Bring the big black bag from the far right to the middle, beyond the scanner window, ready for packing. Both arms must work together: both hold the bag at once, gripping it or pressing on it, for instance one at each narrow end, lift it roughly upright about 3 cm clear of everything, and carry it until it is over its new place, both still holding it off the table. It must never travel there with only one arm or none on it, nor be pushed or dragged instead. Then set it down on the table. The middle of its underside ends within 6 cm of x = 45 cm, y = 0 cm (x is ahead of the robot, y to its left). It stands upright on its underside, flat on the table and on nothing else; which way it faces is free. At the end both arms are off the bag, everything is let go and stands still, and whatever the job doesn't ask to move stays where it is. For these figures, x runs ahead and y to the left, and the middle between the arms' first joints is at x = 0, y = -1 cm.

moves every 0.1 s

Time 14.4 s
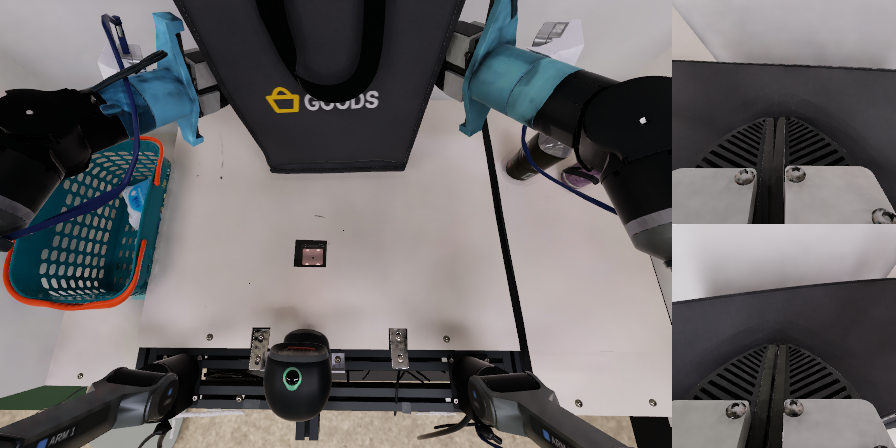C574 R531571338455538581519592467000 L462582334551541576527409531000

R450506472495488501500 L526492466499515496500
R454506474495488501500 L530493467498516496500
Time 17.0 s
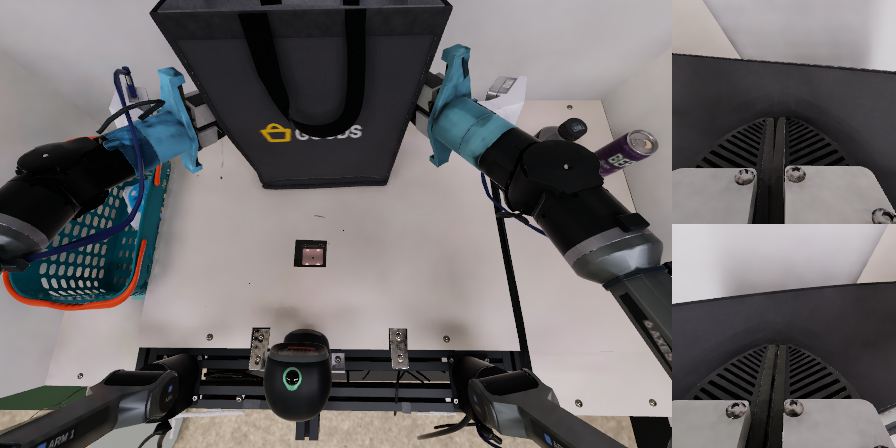C574 R527586335458538582517593466000 L458595329553540575527408529000

R479510486496488501500 L515503490497510496500
R491508490496491501500 L503501495497507496500
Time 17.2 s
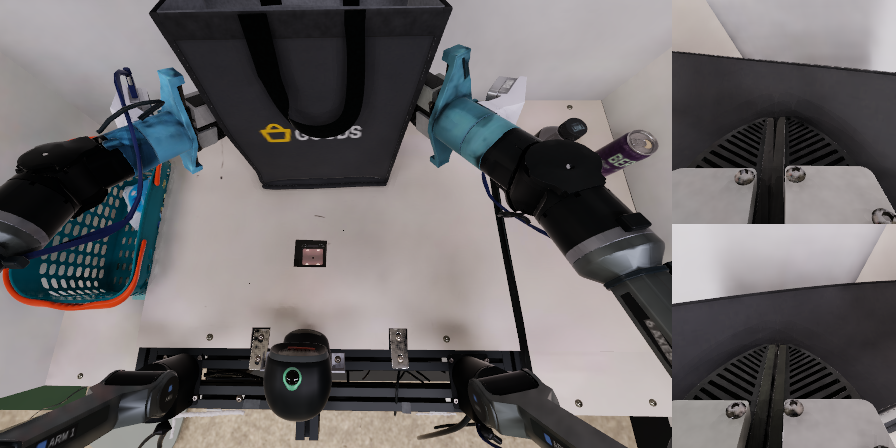C574 R527586335456538581517592466000 L458595329554540574526408530000

R503505494496495500500 L491497500498503497500
R516501491497501500500 L479493496499497498500
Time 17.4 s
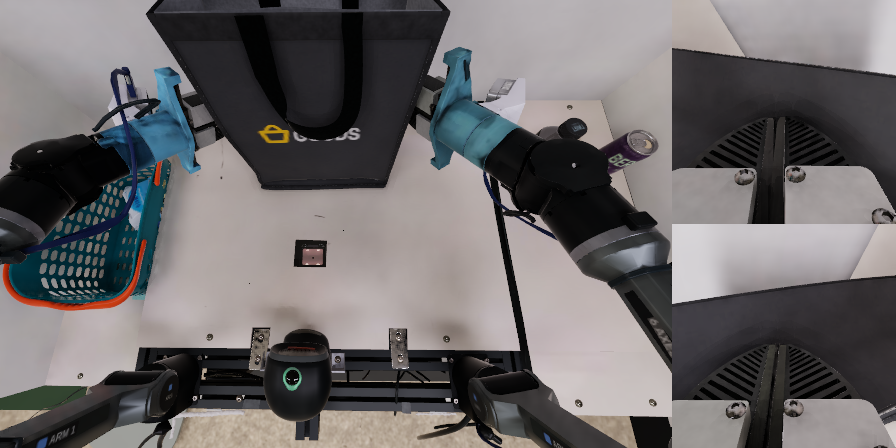C574 R527587333454540579517592464000 L457595329556540573526408531000

R529496489498506499500 L468490493500492499500
R525493491500506499500 L474491492500493499500
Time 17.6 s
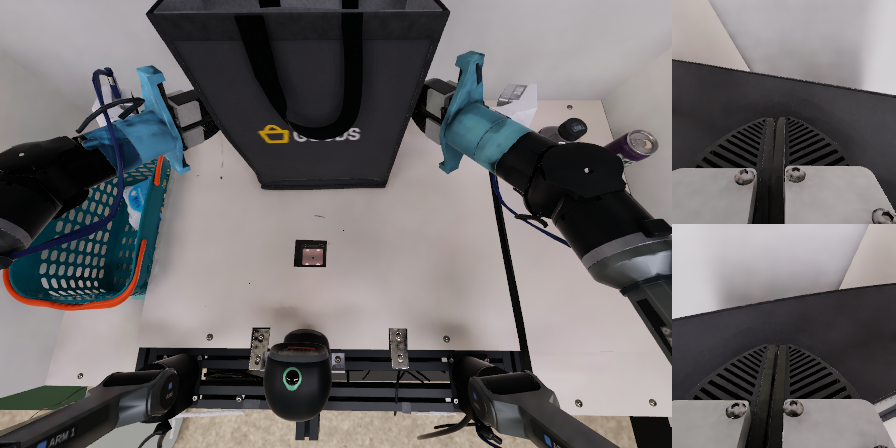C574 R532587332457541580516591462000 L451593329552540575524408532000

R525478484500507499540 L475479484500493499540
R526467478500509499540 L473469478499491500540
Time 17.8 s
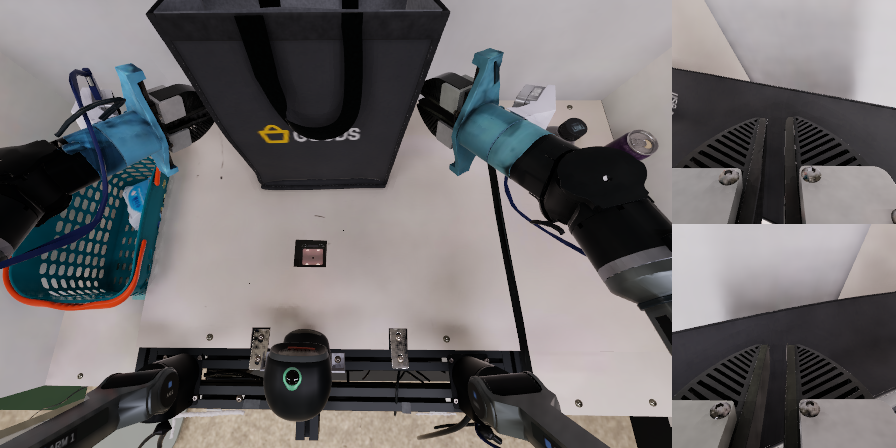C574 R536584330461541582514591461021 L447590327549539578522408533021

R526458473500509499540 L475460472499492500540
R522453472501507499540 L478456470500493499540
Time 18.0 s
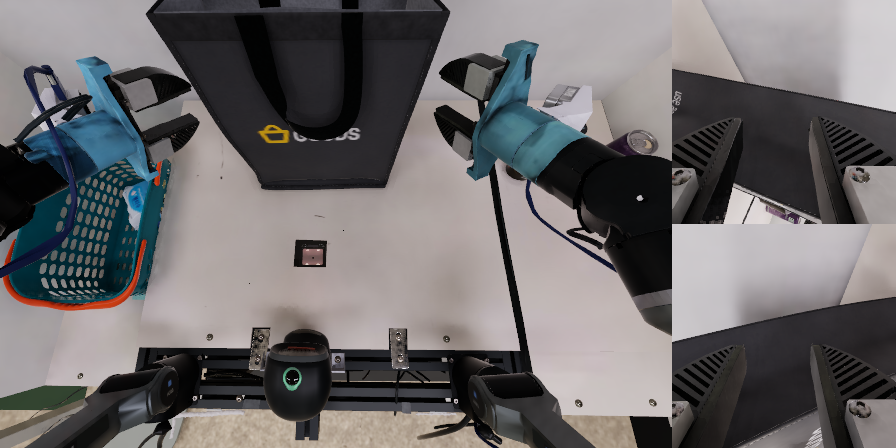C574 R541577326466541584512591460051 L442583323544540581520408534051

R513467480500503499540 L489469479500497499540
R506483488500501499534 L497484487500500499534
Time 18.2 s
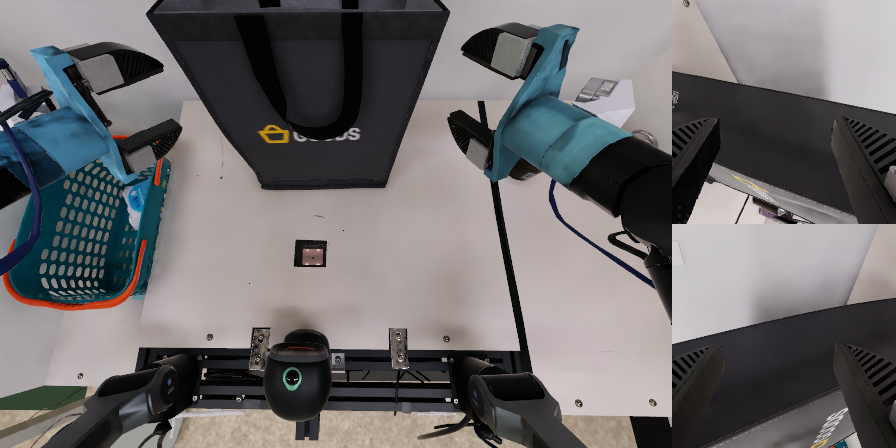C574 R543571323467541585511591460081 L440578320542539582518408534081

R502495495500500498518 L501495493499501500518
R500498498500500498506 L503499495499502500506
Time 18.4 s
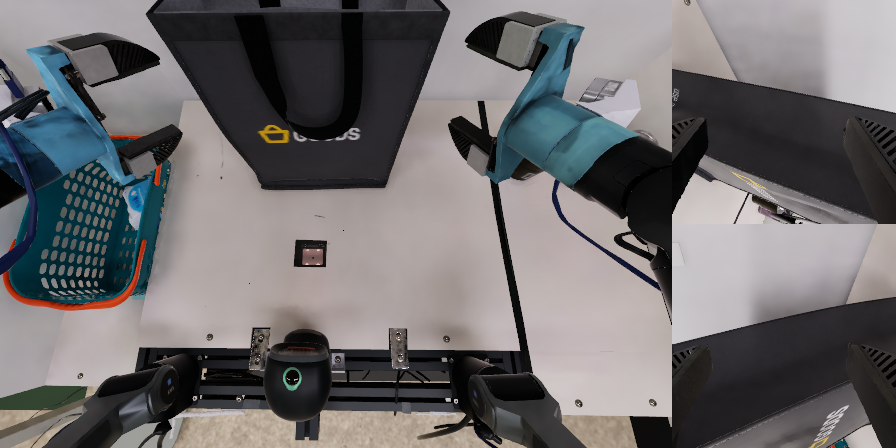C574 R543571322468541585510591460092 L440578319542539582518408535093

R500498498 L503498496
R500497498 L503497496
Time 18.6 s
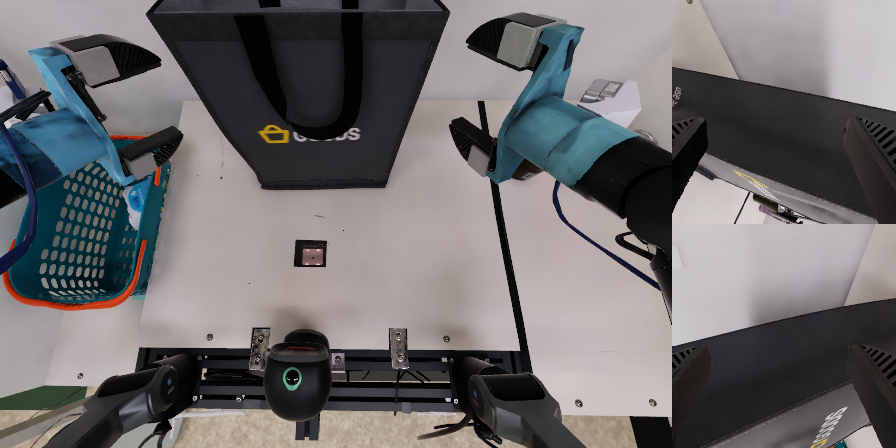C574 R544572322468542585510591459093 L440578319542540581518408535093

R500496498 L502497497
R499496498 L502497497
R499496498 L502497497
R499496498 L503496497
R499496498 L503496497
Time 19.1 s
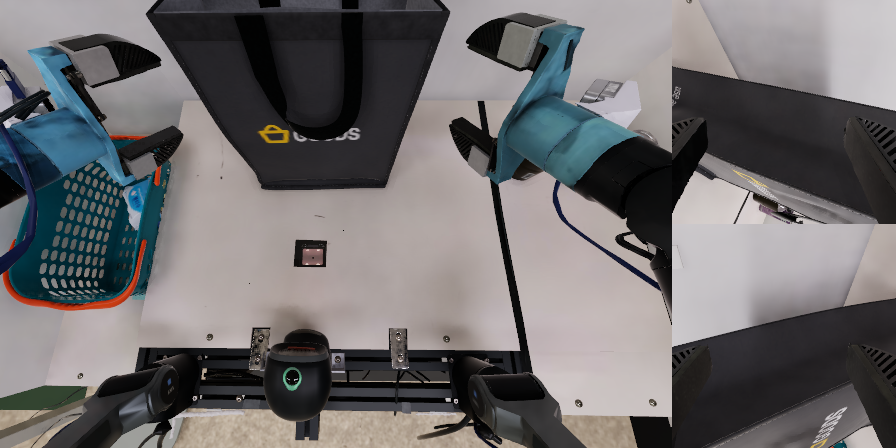C574 R544572322468542585510591459093 L440578319542540581519408535093

R499496498 L502497497
R499496498 L501498497
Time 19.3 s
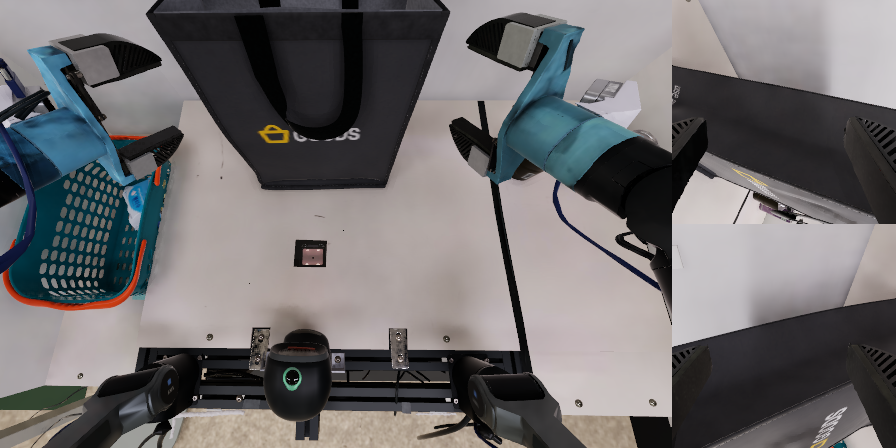C574 R544572322468542585510591459093 L440578319543540581519408535093

R499496498 L501498498
R499496498 L502498498
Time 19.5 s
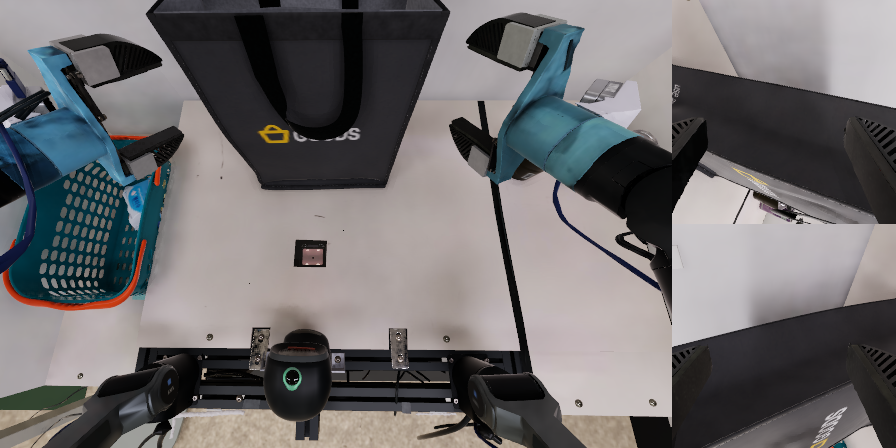C574 R544572322468542585510591459093 L441578319543540581519408535093

R499496498 L502498498
R499496498 L501498498
R499496498 L501498498
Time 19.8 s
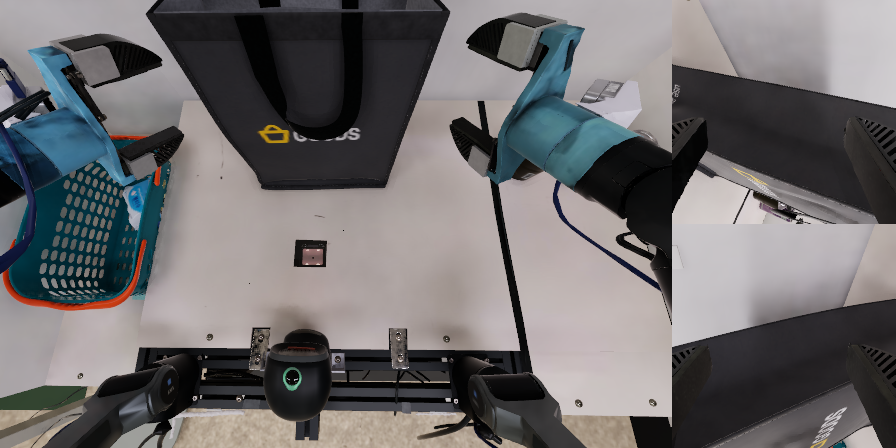C574 R544572322468542585511591459093 L441578319543540581519408535093

R500496499 L501498498
R499496499 L501498498
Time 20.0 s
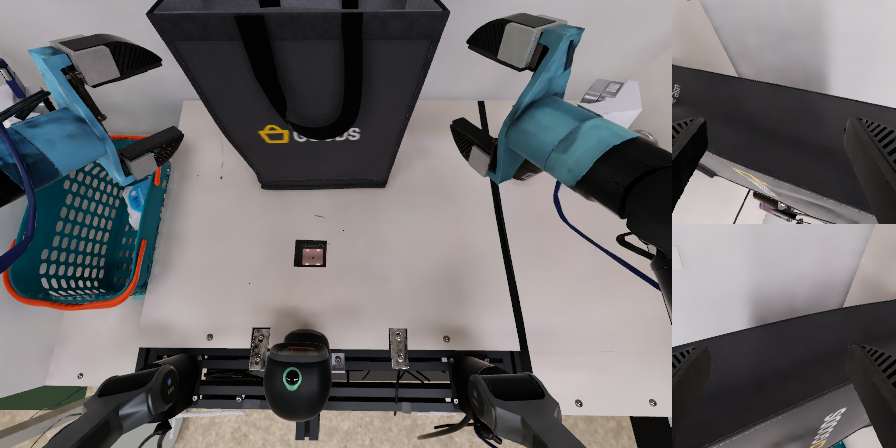C574 R544572322469542585511591459093 L441578319543540581519408535093

R499496498 L501498498
R499496498 L501498498
R499496499 L501498498
R499496499 L501498498
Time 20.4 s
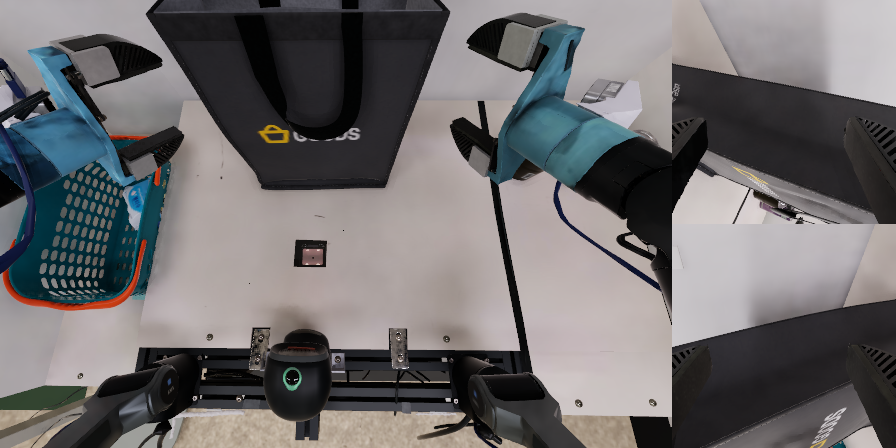C574 R544572322469542585511591459093 L441578318543540581519408535093

R499496498
R499496499
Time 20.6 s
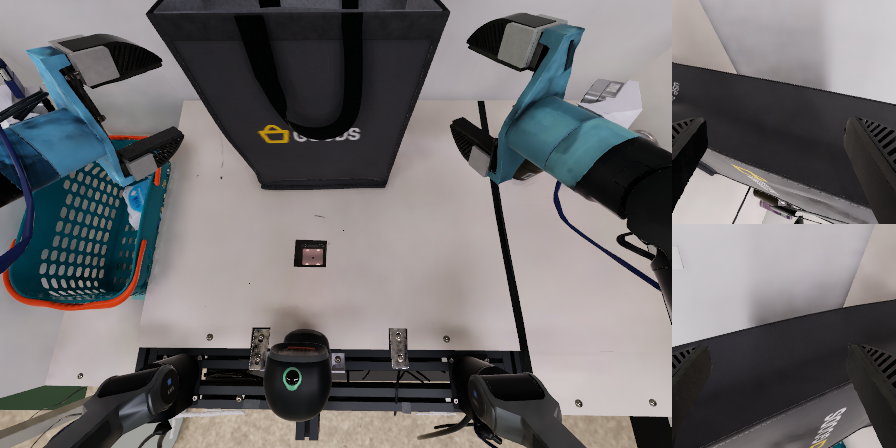C574 R544572322469542585511591459093 L441577318544540581519408535093

R499496499
R499496499
R499496499
R499496499
R499497499
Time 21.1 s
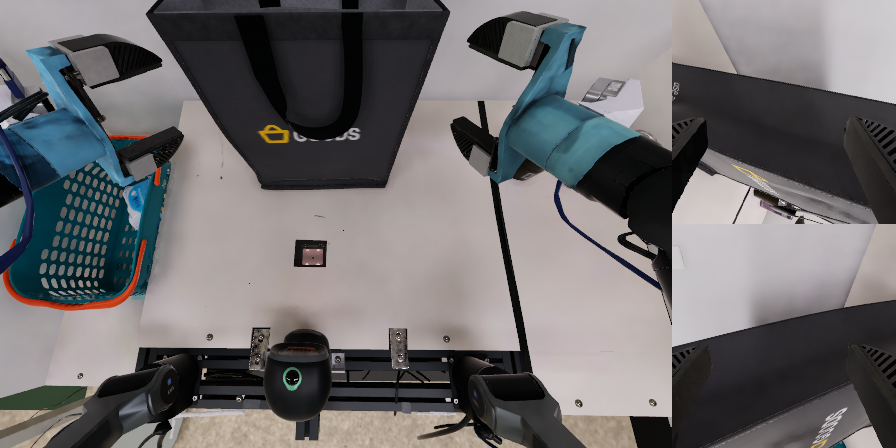C574 R544571322469542585511591460093 L441577318544540581519408535093

R499497499
R499499499
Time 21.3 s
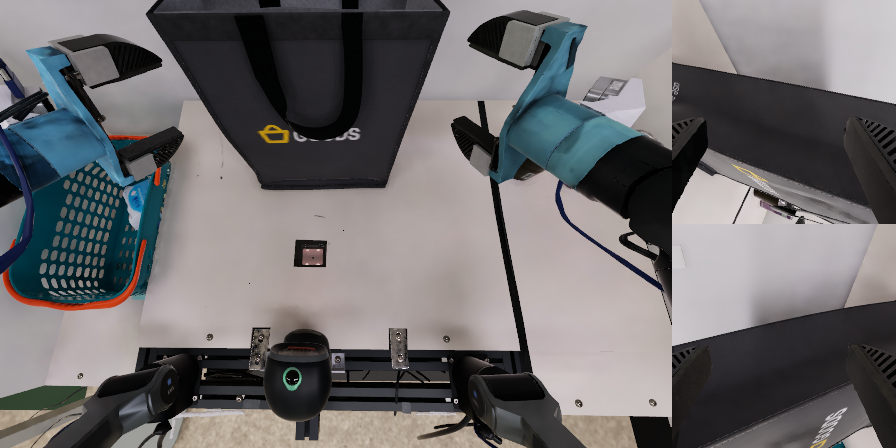C574 R544571322469542585512591460093 L441577318544540581519408535093

hold
hold
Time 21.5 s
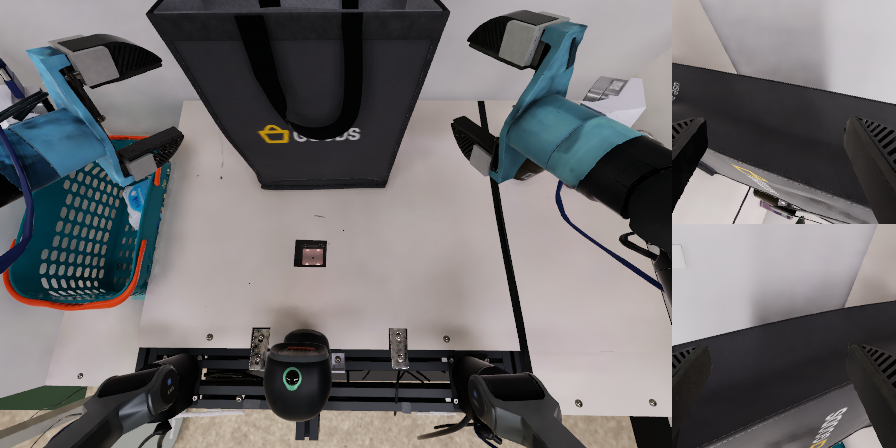C574 R544571322469542585512591460093 L441577318544540581519408535093

hold
hold
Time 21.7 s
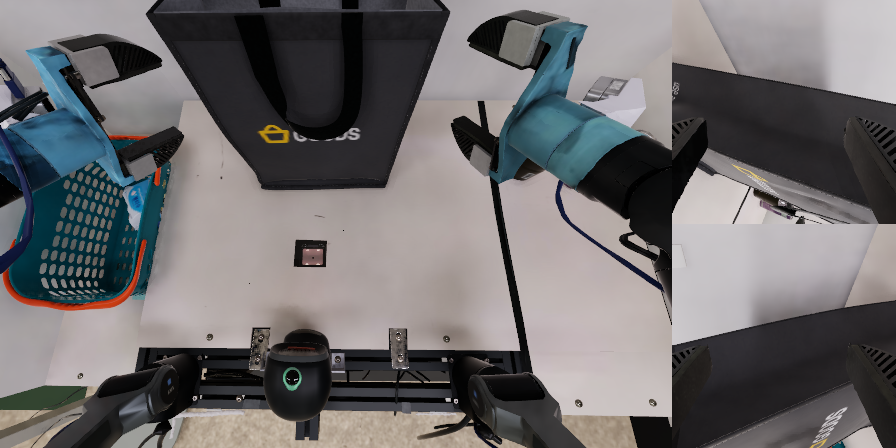C574 R544571322469542585512591460093 L441577318544540581519408535093

hold
hold
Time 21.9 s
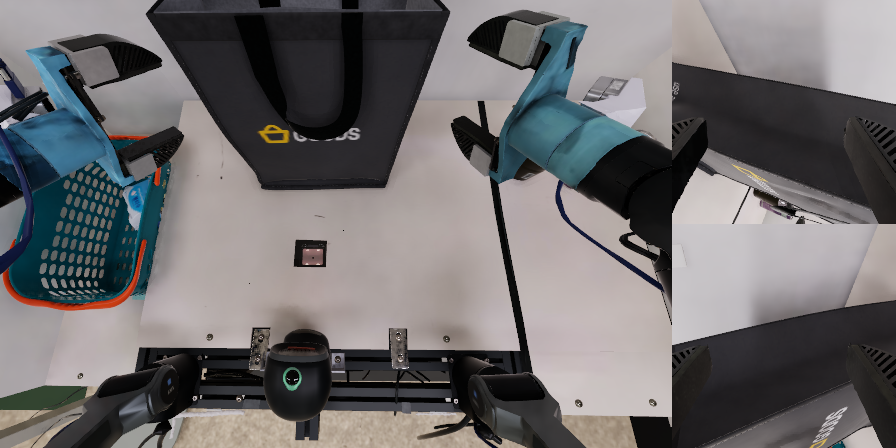C574 R544571322469542585512591460093 L441577318544540581519408535093

done
